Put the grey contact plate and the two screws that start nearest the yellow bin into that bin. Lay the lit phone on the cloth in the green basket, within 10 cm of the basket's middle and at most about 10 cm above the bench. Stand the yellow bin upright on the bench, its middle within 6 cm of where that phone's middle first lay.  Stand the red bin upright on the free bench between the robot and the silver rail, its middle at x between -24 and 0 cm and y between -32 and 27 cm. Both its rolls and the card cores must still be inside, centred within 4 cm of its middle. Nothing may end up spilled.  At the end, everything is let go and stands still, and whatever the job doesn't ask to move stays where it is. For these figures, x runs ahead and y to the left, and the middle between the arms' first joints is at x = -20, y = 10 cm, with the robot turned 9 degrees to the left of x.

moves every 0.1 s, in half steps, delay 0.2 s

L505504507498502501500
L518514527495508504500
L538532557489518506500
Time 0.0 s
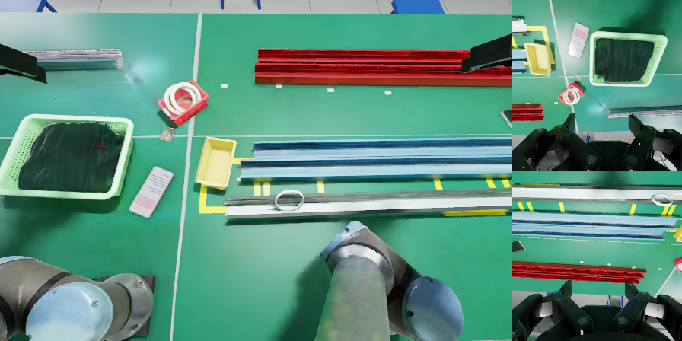C568 R595580328501587550400504496088 L400586326497589546400497500087

L559554585482528509500
L574576605476536511500
L589600616475542513500
L600622621472548512500
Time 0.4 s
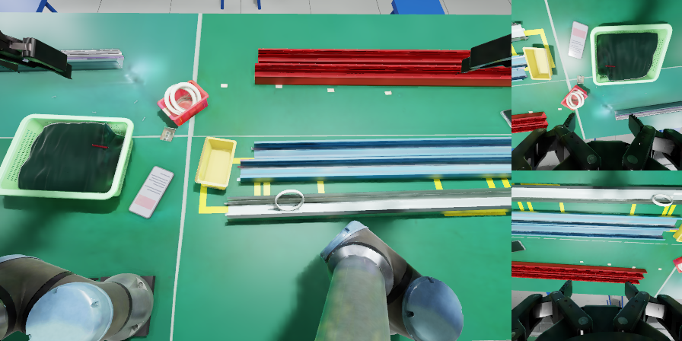C568 R595580328501587550400504496088 L409595338499593537401493515087

L605646619470550511500
L607662612469550509500
L604672598471548508500
L595674580473546508500
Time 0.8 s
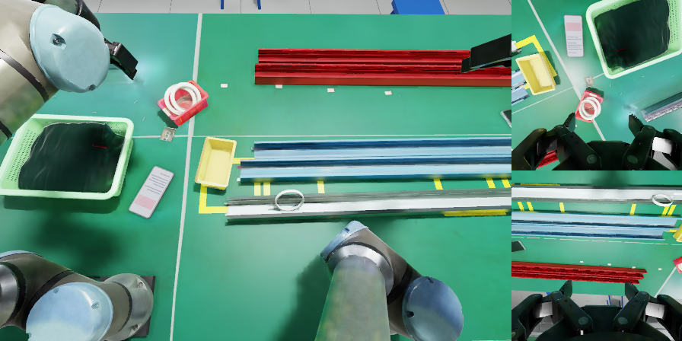C568 R595580328501587550400504496088 L427620360500598520411491545087

L585666563476542504500
L570648545480536503500
L551616530484526502500
L531574516490516502500
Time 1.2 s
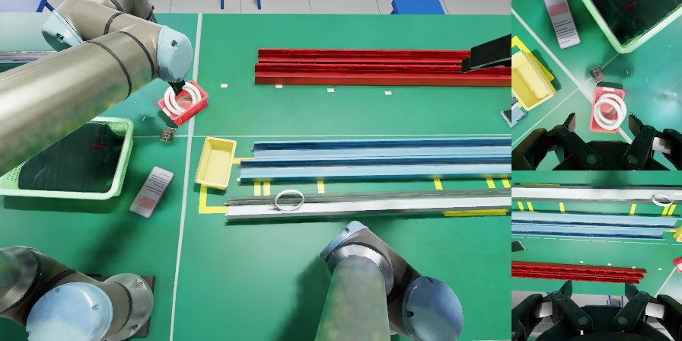C568 R595580328501587550400504496088 L443650372500600504427497568087

L515532507496506499500
L505508502
hold
hold
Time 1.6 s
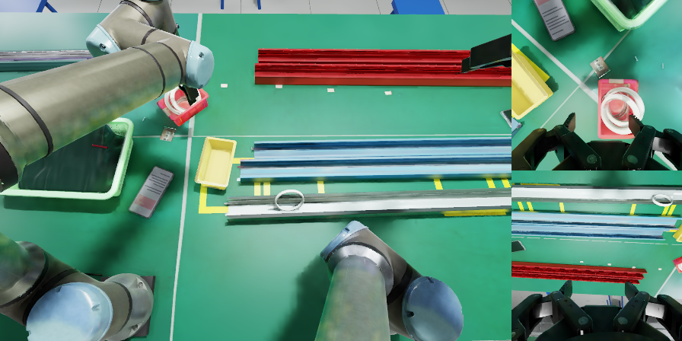C568 R595580328501587550400504496088 L447659374500600500431500573087

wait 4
L500512500500500500460
L500524500500500500460
L499534498500500500460
L499534498500500500460
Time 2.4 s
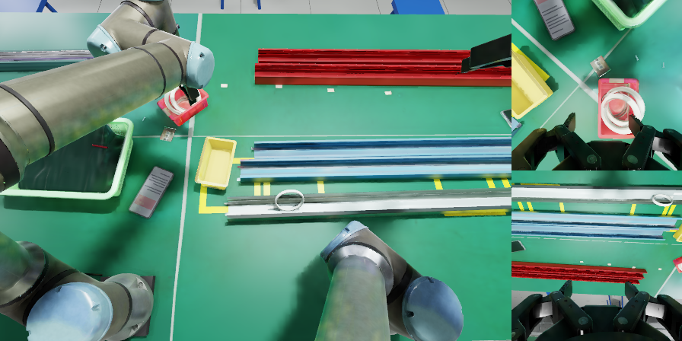C568 R595580328501587550400504496088 L447660374500600500431500573072

L499534498500500500467
L499536498498500501477
L499526496498500501485
L499526496
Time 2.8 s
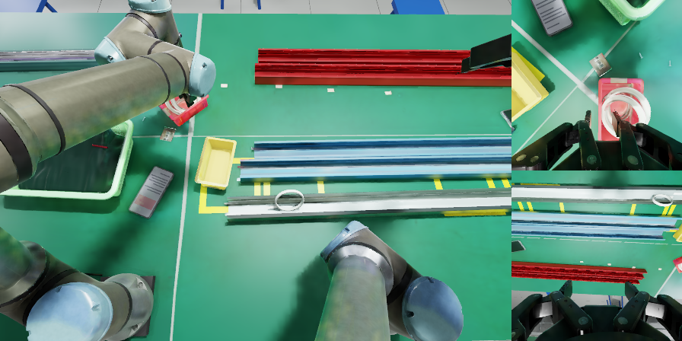C568 R595580328501587550400504496088 L447666374500600500431500573024

L499526496
L499534498
L499534498
L499536498
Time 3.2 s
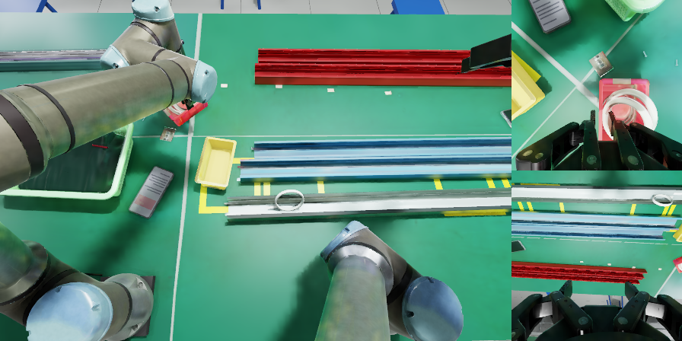C568 R595580328501587550400504496088 L447671374500600500431500573023

L499536498
L499526498
L499518498
L499512498
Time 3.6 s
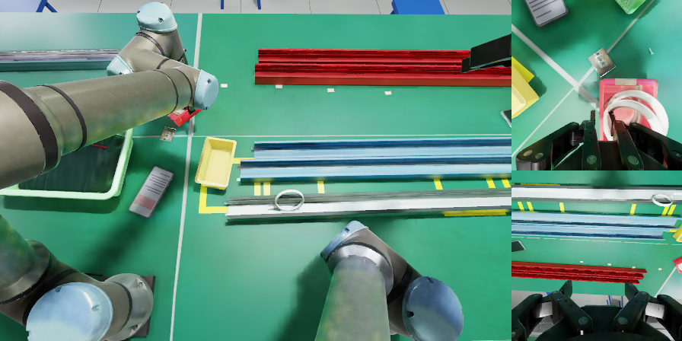C568 R595580328501587550400504496088 L447677374500600500431500573023

L499512498
L499510498
L499508498500500500476
L499506498500500500476
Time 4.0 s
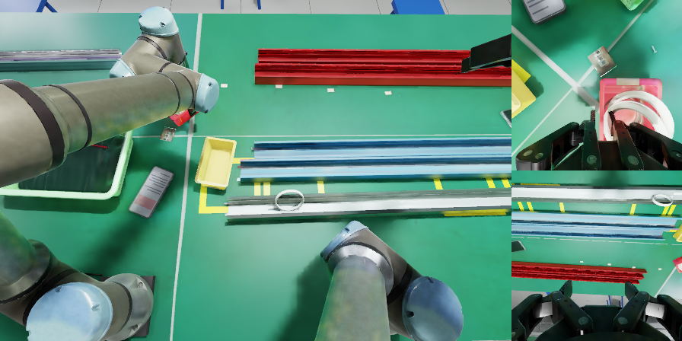C568 R595580328501587550400504496088 L447678374500600500431500573023

L499502498500500500476
L499502496500500500491
L499502496500500500492
L499500498500500500492
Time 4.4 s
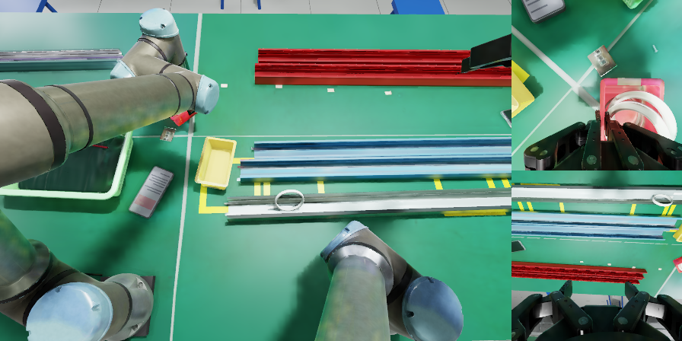C568 R595580328501587550400504496088 L447679374500600500431500573008

L499494498498500501492
L499490498
L499474498
L501460502
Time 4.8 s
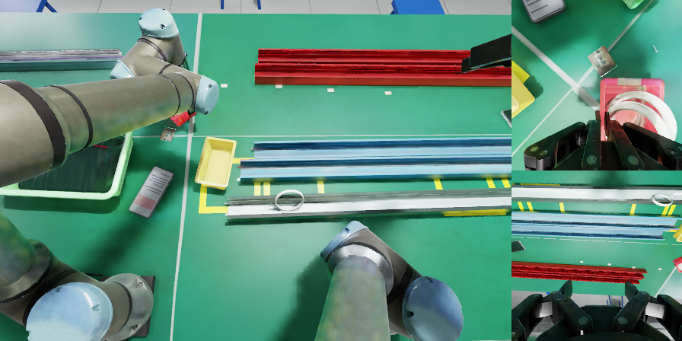C568 R595580328501587550400504496088 L446679374500600499431501573008

L501440502
L501432502
L501450502
L501476502
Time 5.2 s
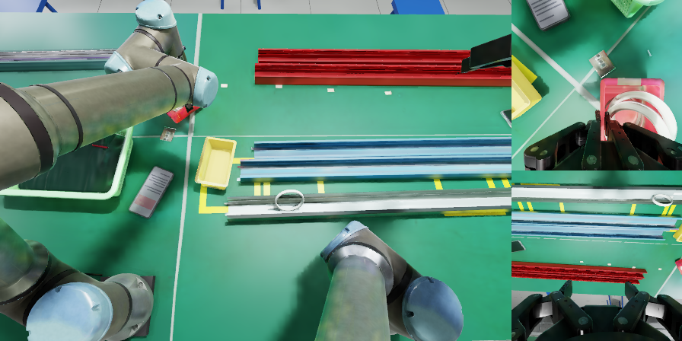C568 R595580328501587550400504496088 L446670373500600499431501573008

L501496502
L501496502
hold
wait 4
L509498495
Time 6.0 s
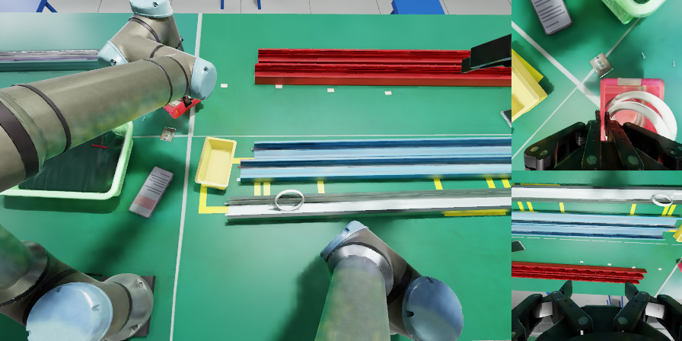C568 R595580328501587550400504496088 L447667374500600499431500573008

L534490477
L571478451
L608468418
L632460390
L649456360
L652454332
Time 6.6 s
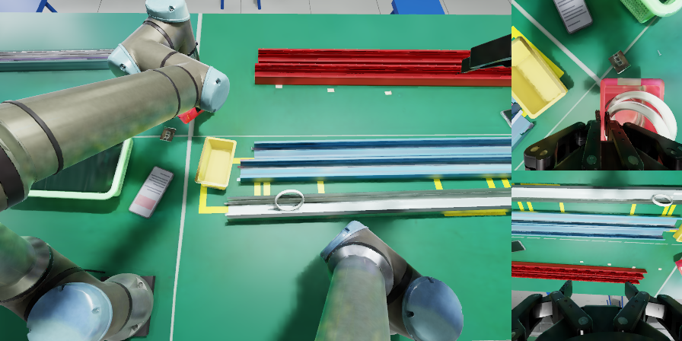C568 R595580328501587550400504496088 L463662362500600500431500573008

L646456304
L626458286
L607462274
L580470269
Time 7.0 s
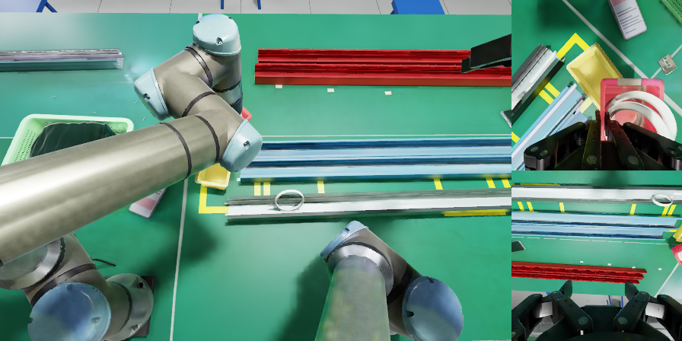C568 R595580328501587550400504496088 L489654329500600500431500573008

L552478270
L524486279
L501494298
L482502317
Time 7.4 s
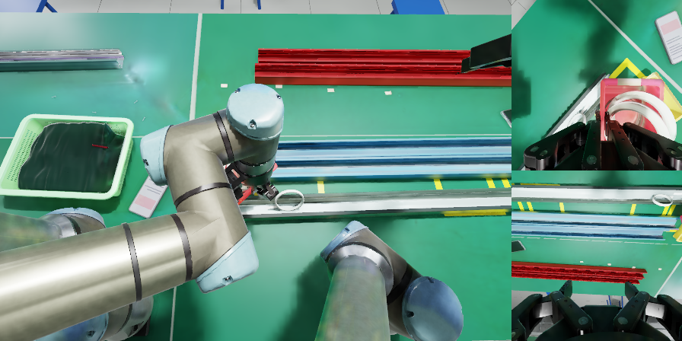C568 R595580328501587550400504496088 L501649287500600499431501573008

L470508343
L464510366
L463512392
L465514417
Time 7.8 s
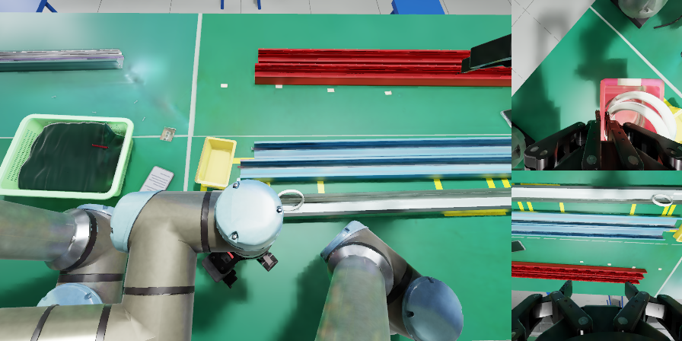C568 R595580328501587550400504496088 L497649257500600499431501573008

L471514443
L481510466
L491504486
L497502497
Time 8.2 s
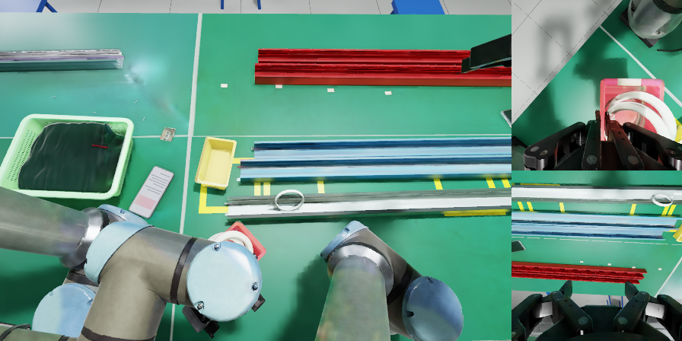C568 R595580328501587550400504496088 L491651245500600499431501573008

hold
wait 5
L500514500
L500526500
L502534499
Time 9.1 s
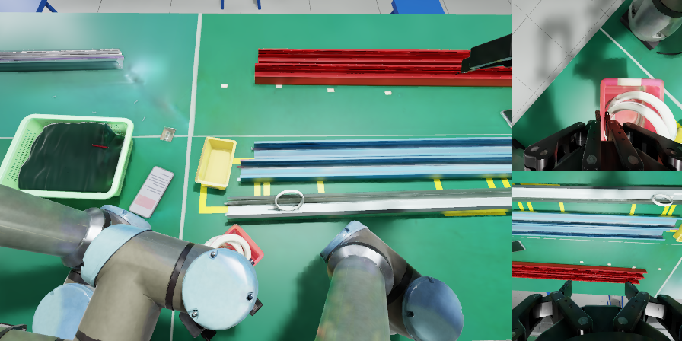C568 R595580328501587550400504496088 L491652245500600500431500573008

L502532499
L502532499
L500528500
L500528500
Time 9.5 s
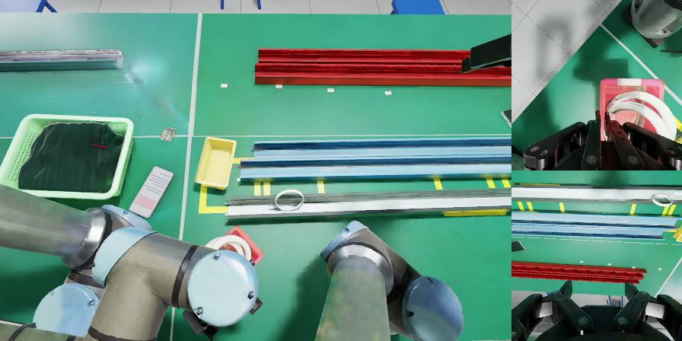C568 R595580328501587550400504496088 L491658245500600500431500573008

L500528500
L500532500
L500534500
L500534500
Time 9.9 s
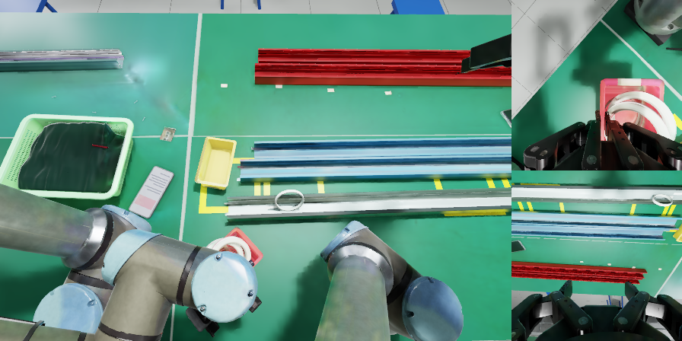C568 R595580328501587550400504496088 L491663245500600500431500573008

L502530499
L502530499
L500530500
L500534500
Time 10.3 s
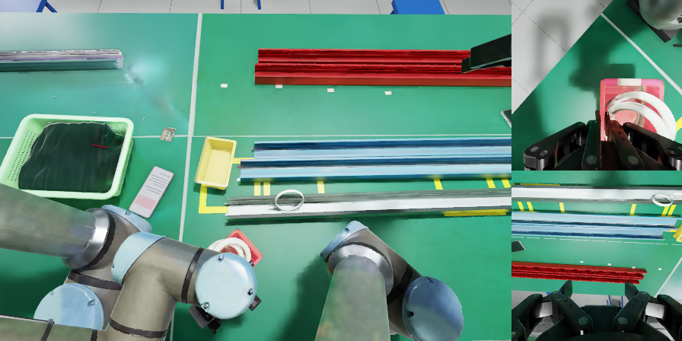C568 R595580328501587550400504496088 L491669245500600500431500573008

L500532500
L500534500
L500530500
L500524500
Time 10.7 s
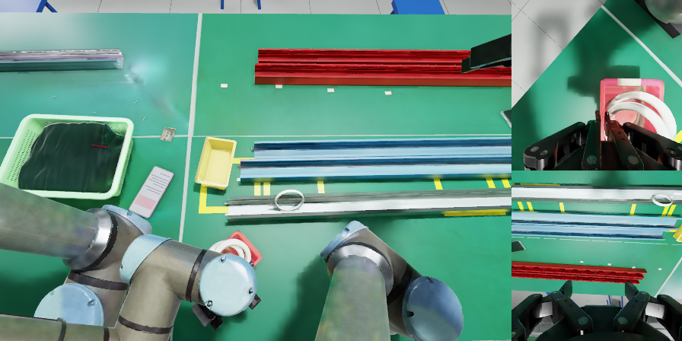C568 R595580328501587550400504496088 L491674245500600500431500573008

L502516499
L502510499
L502508499
L500504500500500500516
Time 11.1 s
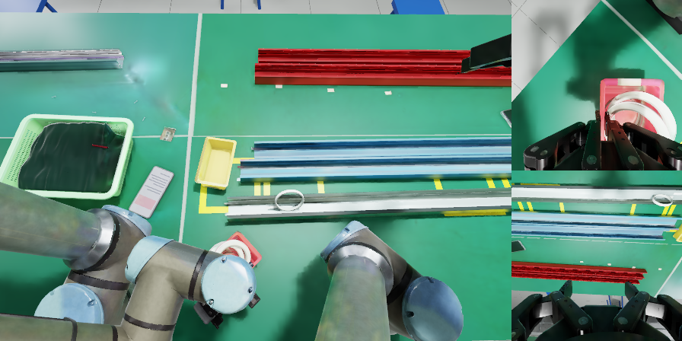C568 R595580328501587550400504496088 L491678245500600500431500573008

L500504500500500500516
L500502500500500500516
L500502500500500500508
L500490500
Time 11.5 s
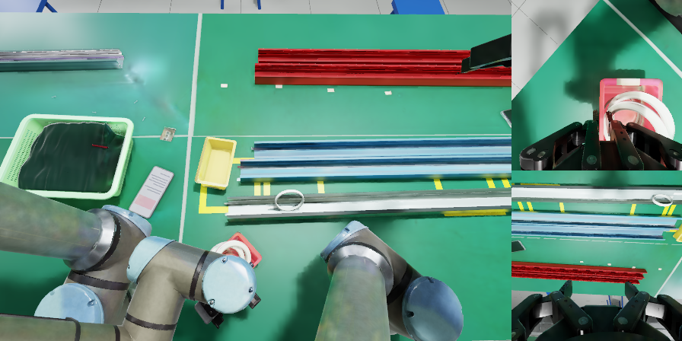C568 R595580328501587550400504496088 L491679245500600500431500573024

L500480500
L502456499
L502440499
L493424511502484499540
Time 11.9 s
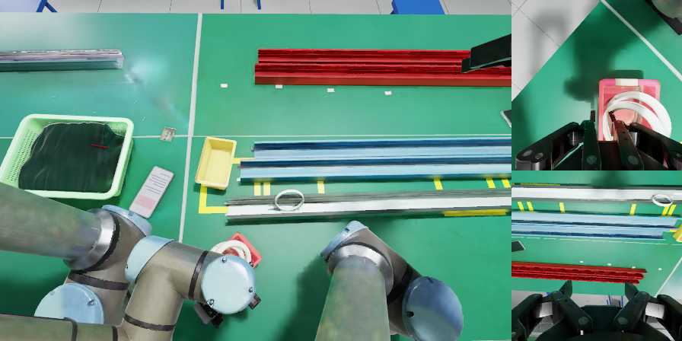C568 R595580328501587550400504496088 L491676245499600500431500573024

L483422523502468499540
L486448520500472500540
L495478508499488498540
L502500499500500500539
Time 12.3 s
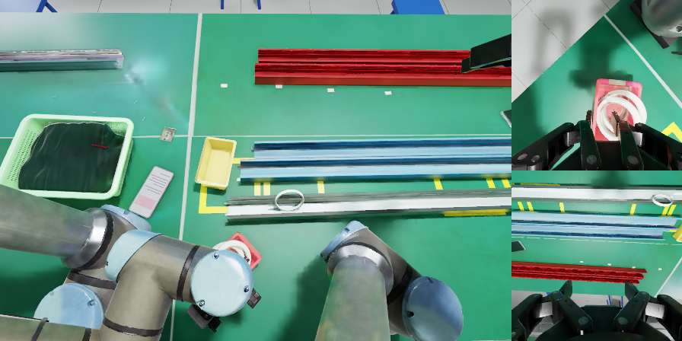C568 R595580328501587550400504496088 L489663248500600501422499563048

L502500499499500498527
L500498500500500500514
hold
hold
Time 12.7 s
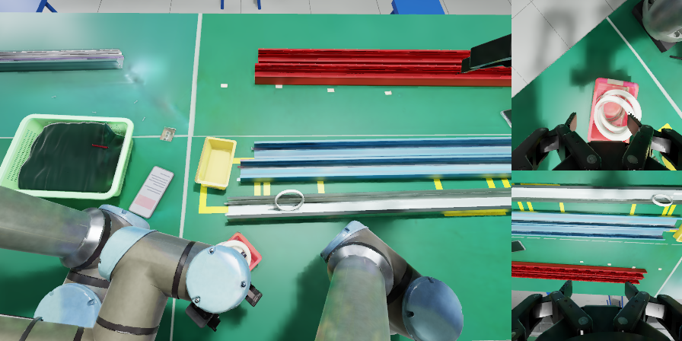C568 R595580328501587550400504496088 L489663248500600500422500563087

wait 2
L501500504
L501500519499498503500
L497498539500496506500
L492498560500494513500
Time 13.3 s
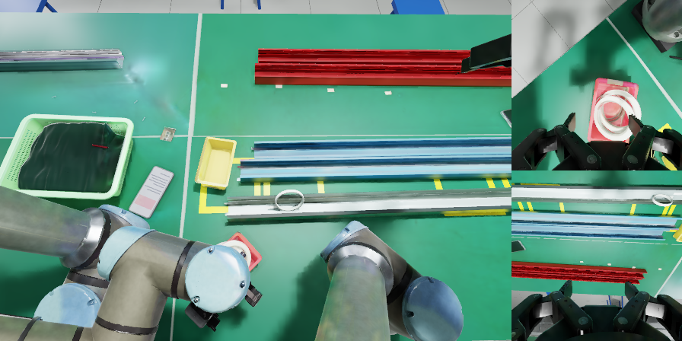C568 R595580328501587550400504496088 L489663248500600500422500563087

L486498578499494515500
L480502597496492518500
L470502609494490519500
L457504620491488522500
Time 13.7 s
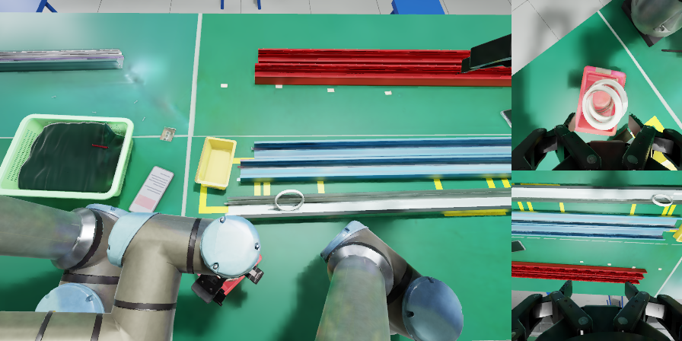C568 R595580328501587550400504496088 L487663261492600500420494559087

L444506627487488522500
L430510630482486521500
L417512628477486519500
L403514625474484516500
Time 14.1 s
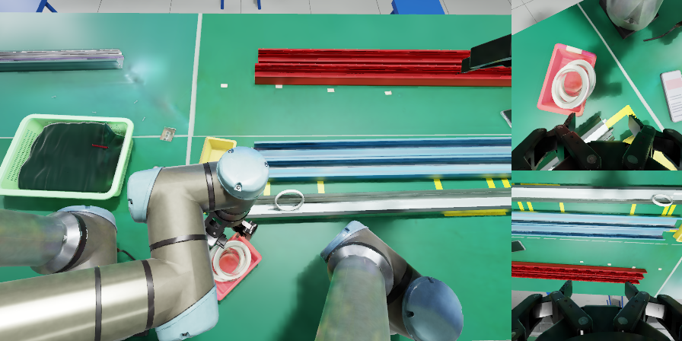C568 R595580328501587550400504496088 L478664284479597491417487554087

L392518618472484512500
L382522607471484508500
L379522593472484504500
L378522579471484502500
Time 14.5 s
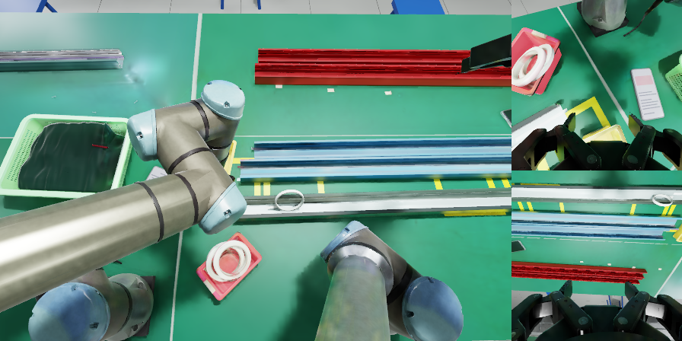C568 R595580328501587550400504496088 L459666306472592473413488547087

L383522564474486499500
L394520549475488496500
L411518537481490494500
L432514523485490495500
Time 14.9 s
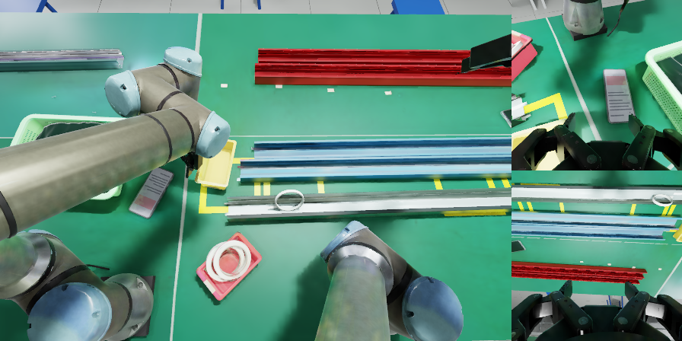C568 R595580328501587550400504496088 L438670319476587456409495541087

L457510511492494496500
L480504503
L496502499
hold
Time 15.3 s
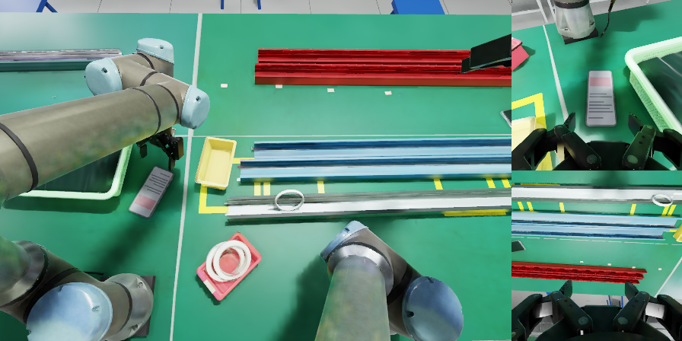C568 R595580328501587550400504496088 L429672322480584450407500537087

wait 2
L499512498
L499524496
L498534494
L498534494
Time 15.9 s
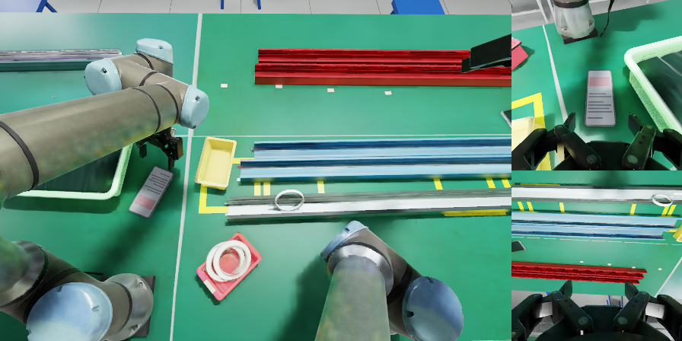C568 R595580328501587550400504496088 L429674322480584450407500537087

L498532494
L498532494
L497534492
L498534494
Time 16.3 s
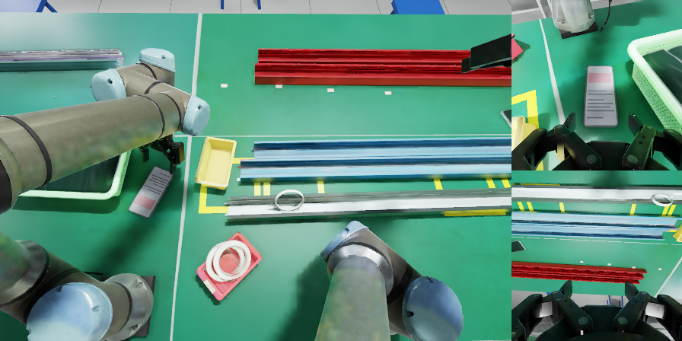C568 R595580328501587550400504496088 L429679321480584450407500537087

L497528491
L496522489
L495516487
L497514491
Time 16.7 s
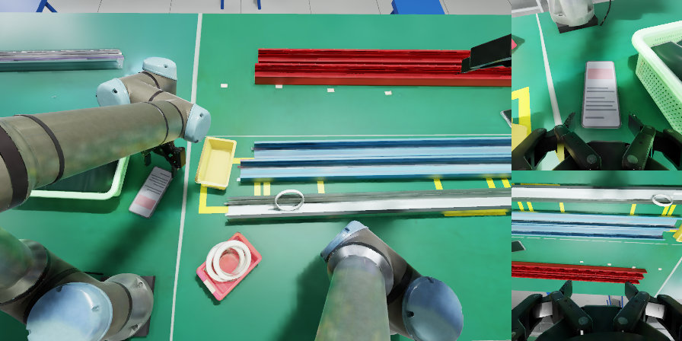C568 R595580328501587550400504496088 L428685320480584450407500537087

L498510494
L500508494
L501506496498500501460
L501504496498500501460
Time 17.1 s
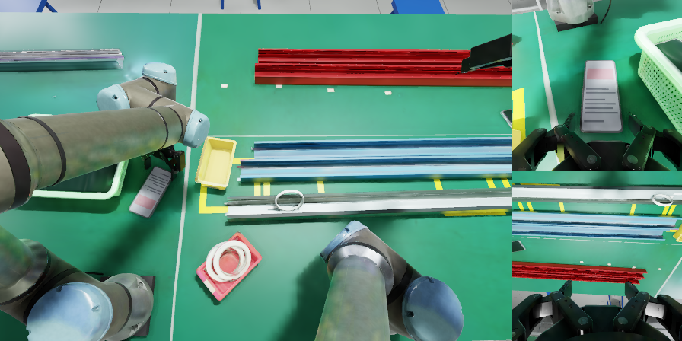C568 R595580328501587550400504496088 L427686319480584450407500537087

L499502498500500500460
L499500498500500500460
L499500498500500500460
L500498500500500500460
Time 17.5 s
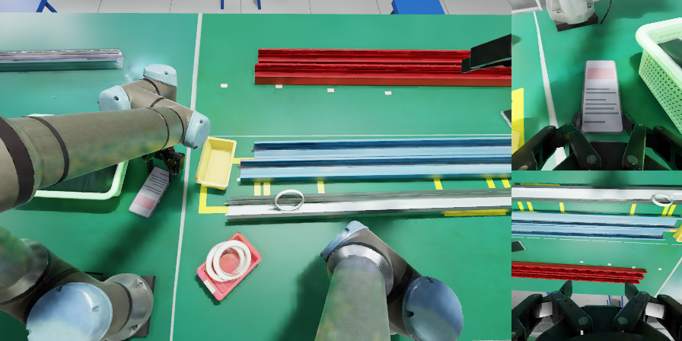C568 R595580328501587550400504496088 L427687318480584450407500537072

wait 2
L502490506
L505480513
L511456526
L516440537
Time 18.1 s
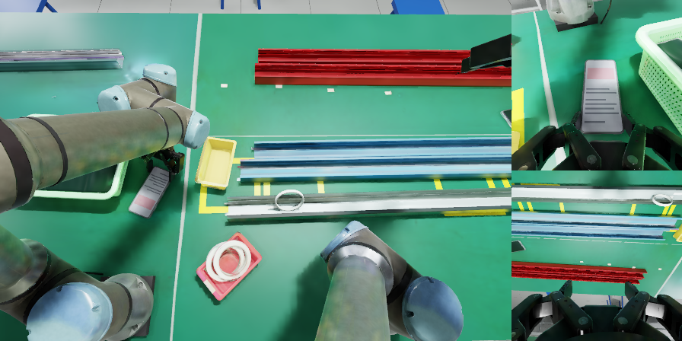C568 R595580328501587550400504496088 L428686319480584449407500537072

L520420548
L519412553
L499406543500484500490
L479406529500468500490
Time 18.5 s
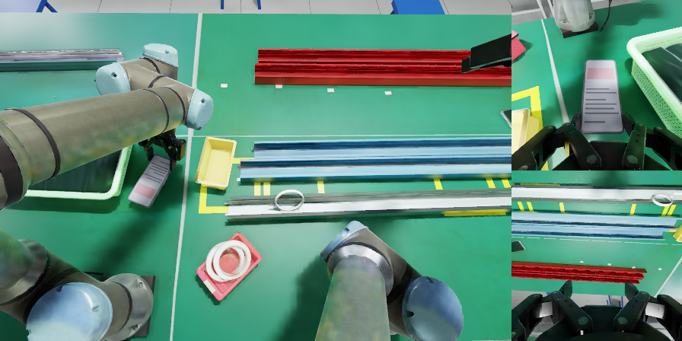C568 R595580328501587550400504496088 L431673326480584449407500537072

L476440511500470500490
L491472505500488500490
hold
hold
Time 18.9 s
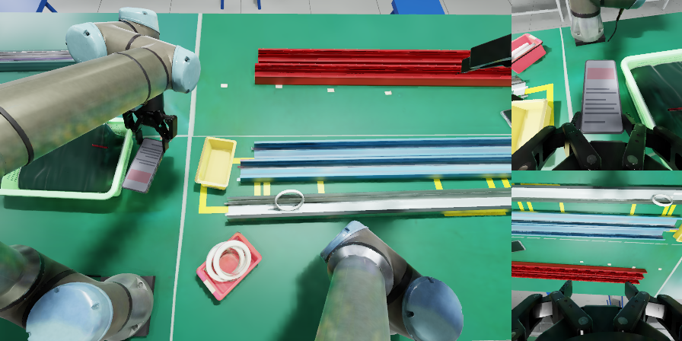C568 R595580328501587550400504496088 L428661330487584447403500524072

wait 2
L476502511
L415502542502498499490
L330502571
L259500579503494501490
L230500560
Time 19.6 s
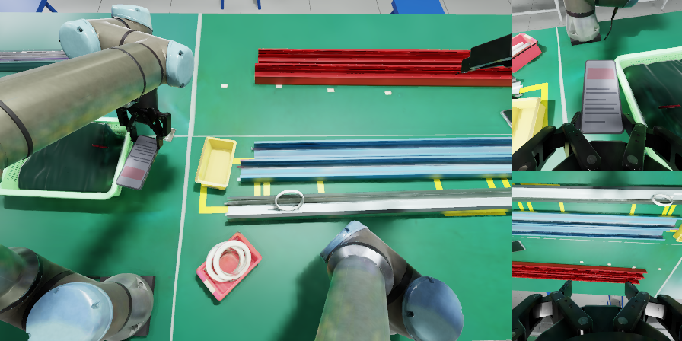C568 R595580328501587550400504496088 L416661336488584448403500523072

L248500532498494501490
L321500510
L413500500
L478500497
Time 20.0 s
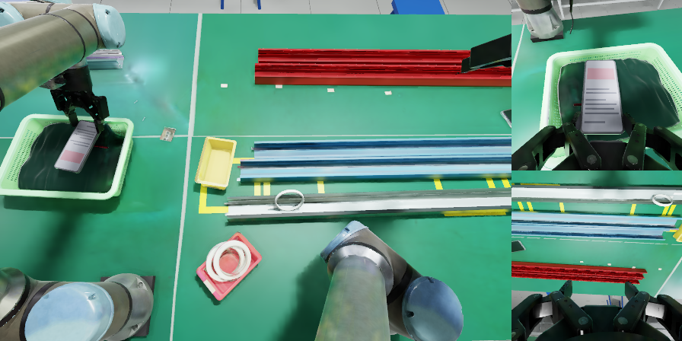C568 R595580328501587550400504496088 L372661344489584447402500520072

hold
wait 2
L498512494
L497522486
L496530482
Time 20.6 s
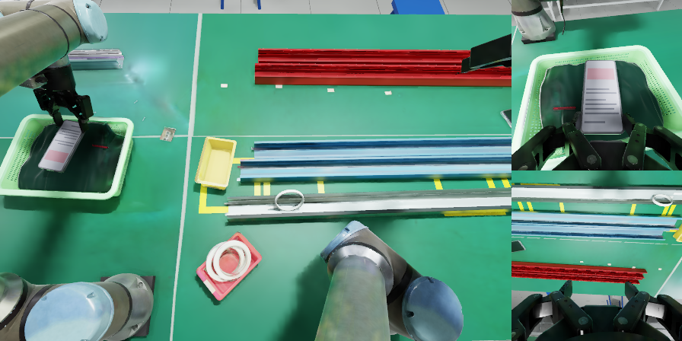C568 R595580328501587550400504496088 L369661344489584447402500520072

L496524484
L496516489
L497512492
L498508494
